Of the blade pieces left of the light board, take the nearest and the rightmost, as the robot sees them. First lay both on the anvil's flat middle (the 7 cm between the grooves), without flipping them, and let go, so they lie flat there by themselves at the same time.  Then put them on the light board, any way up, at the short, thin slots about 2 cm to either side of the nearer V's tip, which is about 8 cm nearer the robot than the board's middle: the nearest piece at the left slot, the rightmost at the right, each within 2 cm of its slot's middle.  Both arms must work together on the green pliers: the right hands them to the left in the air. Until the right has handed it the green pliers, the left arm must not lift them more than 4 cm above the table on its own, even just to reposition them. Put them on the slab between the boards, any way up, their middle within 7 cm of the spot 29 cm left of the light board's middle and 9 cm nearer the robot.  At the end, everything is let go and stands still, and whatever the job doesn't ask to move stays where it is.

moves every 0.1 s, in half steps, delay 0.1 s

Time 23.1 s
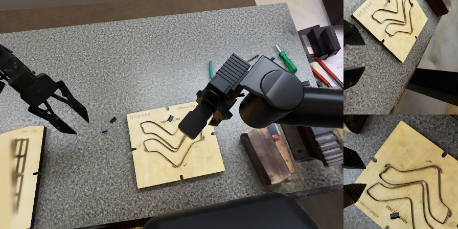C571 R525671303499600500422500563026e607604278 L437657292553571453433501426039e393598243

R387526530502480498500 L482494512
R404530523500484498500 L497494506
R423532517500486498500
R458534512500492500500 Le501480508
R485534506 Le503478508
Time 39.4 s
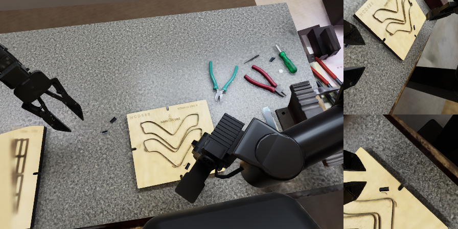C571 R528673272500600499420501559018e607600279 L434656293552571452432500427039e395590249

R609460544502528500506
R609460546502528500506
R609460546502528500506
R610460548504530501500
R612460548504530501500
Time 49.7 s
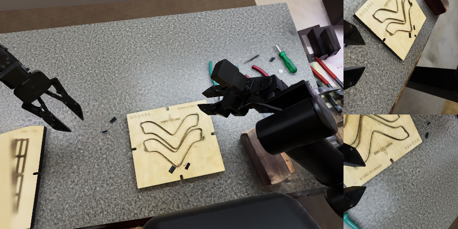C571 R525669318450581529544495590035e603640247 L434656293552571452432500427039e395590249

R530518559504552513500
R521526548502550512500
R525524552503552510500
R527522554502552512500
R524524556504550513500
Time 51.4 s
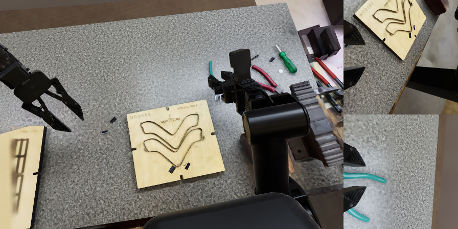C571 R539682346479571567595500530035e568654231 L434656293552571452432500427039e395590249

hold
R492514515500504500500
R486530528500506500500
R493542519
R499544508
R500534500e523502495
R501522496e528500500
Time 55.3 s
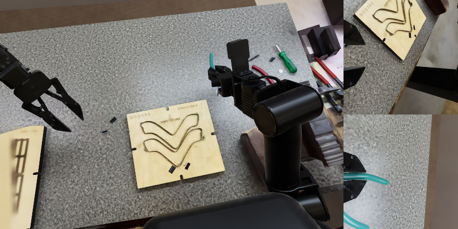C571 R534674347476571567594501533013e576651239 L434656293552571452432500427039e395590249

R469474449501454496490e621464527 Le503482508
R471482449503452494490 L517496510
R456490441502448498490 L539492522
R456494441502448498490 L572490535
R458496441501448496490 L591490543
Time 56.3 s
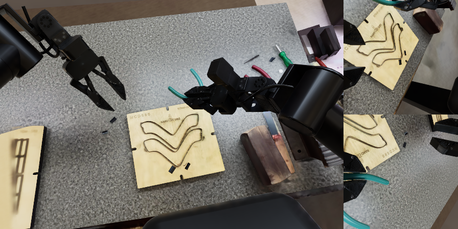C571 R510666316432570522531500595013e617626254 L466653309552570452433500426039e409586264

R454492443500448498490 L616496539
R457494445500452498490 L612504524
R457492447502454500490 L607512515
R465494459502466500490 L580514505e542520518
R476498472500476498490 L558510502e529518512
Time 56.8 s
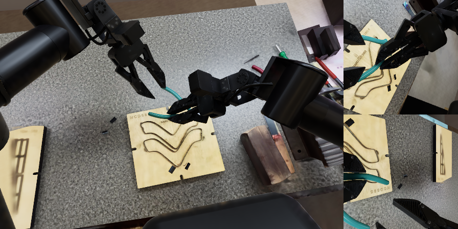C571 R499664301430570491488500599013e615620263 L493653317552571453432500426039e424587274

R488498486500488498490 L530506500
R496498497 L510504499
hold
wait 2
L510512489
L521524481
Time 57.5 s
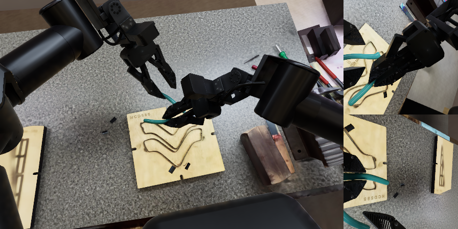C571 R496663298431571486480500598013e613619265 L499655317552571452432501426039e428589276

L522536473498504502500
L520542477
L514538484
L503534490
L498520498500500500466
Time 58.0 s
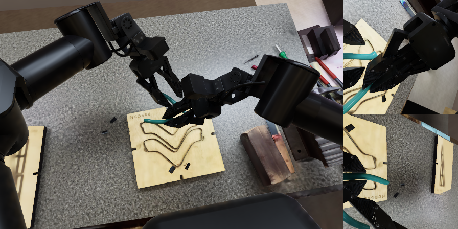C571 R497663299431571486480500598013e613619265 L504663313551571451431500427039e429592276

L500508498500500500467
L500502498500502500476
L500502498500502500493
L500500498500500500494
L500500500500500500494
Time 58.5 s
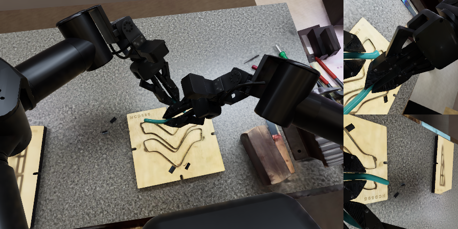C571 R497663299431571486480500598013e613619265 L503664313551571451431500427013e429593276

L500500498500500500494
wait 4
R500500500500500502523
R500500502500500502523
R502502500498500500519
R502506500498500498508
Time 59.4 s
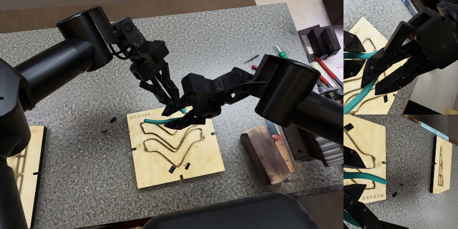C571 R496663299430570486480499598030e613619265 L503665312551571451431500427013e429593276

R502504502
R504504503
R504506503
R504506503
R512488504
R520472505
R539456510
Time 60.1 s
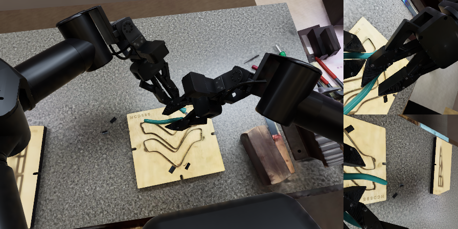C571 R497661298431571485479500598035e614617265 L503665312551571451431500427013e429593276

R555450510
R583458514 L479504489
R601468512 L457506476
R605482513 L423512457
R598490510 L403516444
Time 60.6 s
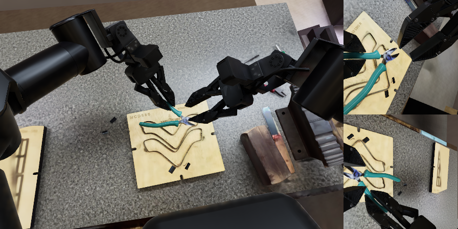C571 R515650301430570485479499598035e626608259 L498665308551571451431500428013e423593273

R574496507e536476457 L390518438
R554500506e525486467 L388516436e411512427
R526502500 L388516434e417518419
R512504502 L391518430
R504504499 L389520430
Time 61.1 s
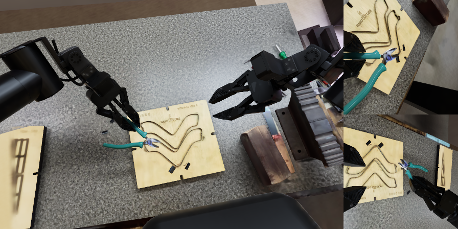C571 R529648302431571486480499598035e633603251 L471669293551571452431500428013e402593257

R504504499 L389520430
R502504498 L389522430
R502504498 L389522428
R502504498 L400532437e472518439
R502504498 L411542443e484524453
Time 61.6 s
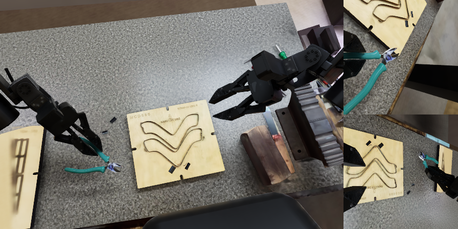C571 R529648302431571486480499598035e633603251 L444673276551571452430501428013e391593240

R502504498 L447558462
R502504500 L473568478
L493562489
L499554490
L501538492
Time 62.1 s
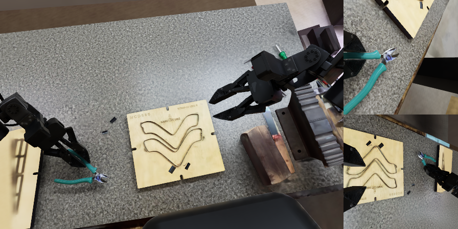C571 R529648302431571486480500598035e633603251 L434685270551571452431501427013e391599237

L501526492
L499518496
L499514496
L499508496498500500522
L499506494498500500522
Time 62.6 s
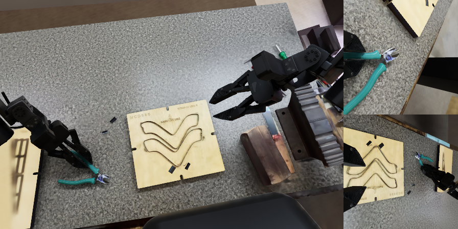C571 R529648302431571486480500598035e633603251 L434690270552571452431501427014e393602240

L499506494498500502518
L499506494498500502507
L499504496
L499504496
L499504496
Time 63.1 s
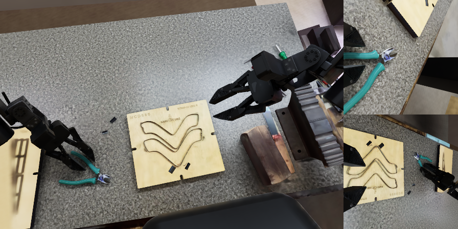C571 R529648302431571486480500598035e633603251 L434691270551571451431500427033e393603240

L499504496
L499504496
L499504496
L498504498
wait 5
L500484498
L500468498
L490440511
L483422520
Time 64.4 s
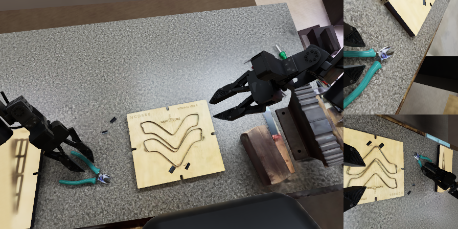C571 R529648302431571486480500598035e633603251 L434687269551570450431499428033e392601238

L475416531
L473418535
L478436529
L485454522
L492476513
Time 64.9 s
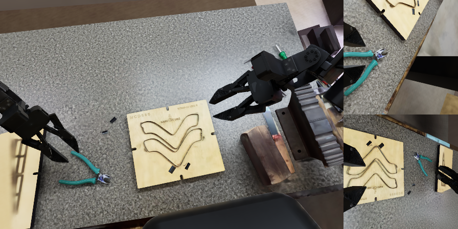C571 R529648302431571486480500598035e633603251 L428669274551570450431499428033e389594236

L497490508
L499498504
L499498504
L499498504
L500498502
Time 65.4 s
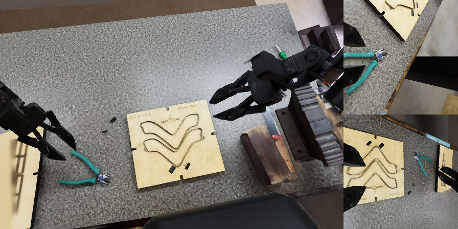C571 R529648302431571486480500598035e633603251 L428668275551570451431499427033e389593236

L500496502
hold
hold
hold
hold
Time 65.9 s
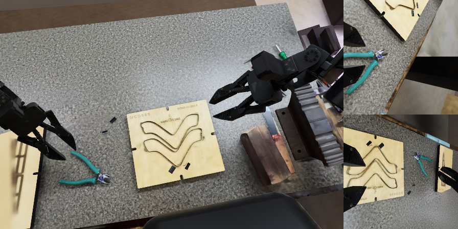C571 R529648302431571486480500598035e633603251 L428668275551570451431499427033e389593236

hold
hold
hold
hold
hold
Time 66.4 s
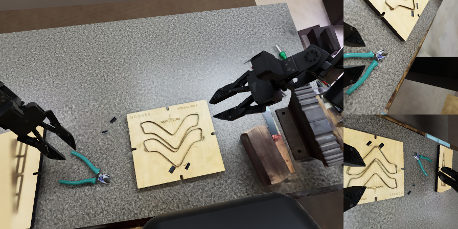C571 R529648302431571486480500598035e633603251 L428667275551571451431499427033e389593236

done
